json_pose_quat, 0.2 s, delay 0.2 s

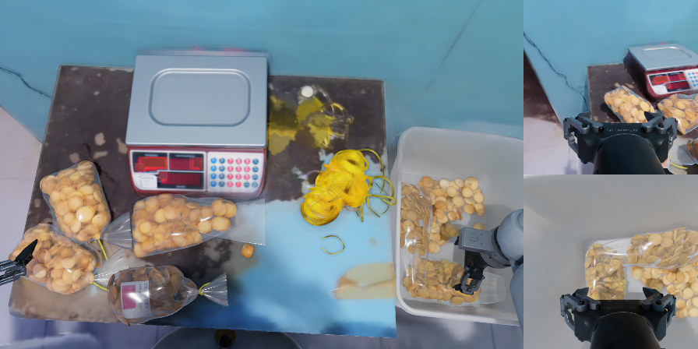R 284 -574 -113, -1 7 -100, 98 -19 -3, 102. L 305 346 158, 80 -20 -57, -24 -97 0, 102. Camera 114 -116 992, 34 0 -94, 0 -100 0
{"right": {"position": [0.284, -0.574, -0.113], "rotation": [0.030, -0.772, -0.634, -0.016], "gripper": 0.102}, "left": {"position": [0.305, 0.346, 0.158], "rotation": [0.057, 0.881, -0.105, 0.459], "gripper": 0.102}}

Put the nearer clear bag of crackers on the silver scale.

{"right": {"position": [0.281, -0.577, -0.126], "rotation": [0.023, -0.765, -0.644, 0.006]}}
